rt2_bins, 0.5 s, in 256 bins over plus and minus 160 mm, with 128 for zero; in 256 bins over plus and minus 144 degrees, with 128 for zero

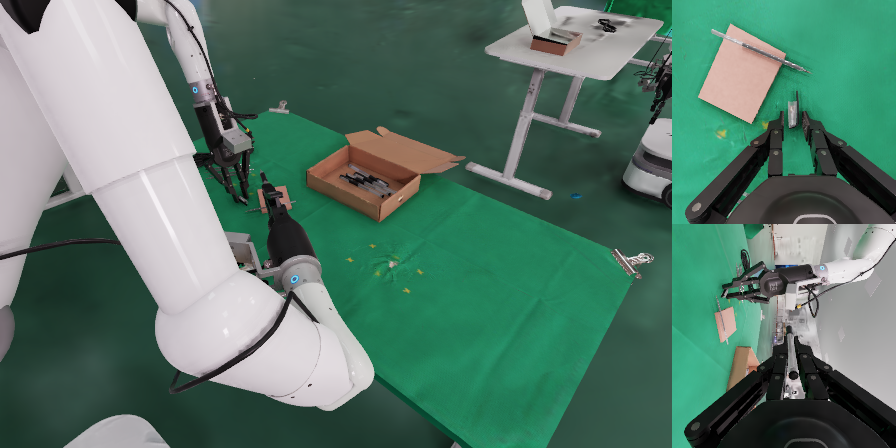R 298 -54 173, 49 87 0, 0 0 100, 8. L 375 164 13, -4 -34 -94, -99 11 0, 24. Camera -136 -627 663, 58 52 -63, 67 -74 0

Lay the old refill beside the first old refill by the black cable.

0 128 128 128 128 128 128 255 128 120 168 130 128 125 196
